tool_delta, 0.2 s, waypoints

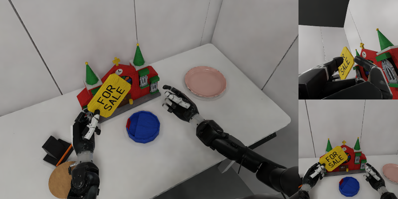R 57 604 493, -76 -65 5, -16 27 95, 22, tips -7 128 176, -6 172 177, -9 118 108, -35 125 113, -59 129 105. L -181 593 403, 60 -50 63, -66 15 74, 7, tips 6 135 177, 6 164 175, 12 122 112, 39 125 116, 64 129 106. Camera 789, 0 80 60, 100 0 0

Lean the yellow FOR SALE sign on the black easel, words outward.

R506500493497501498507t500501500i500500500 L495499502501499501493i500500500
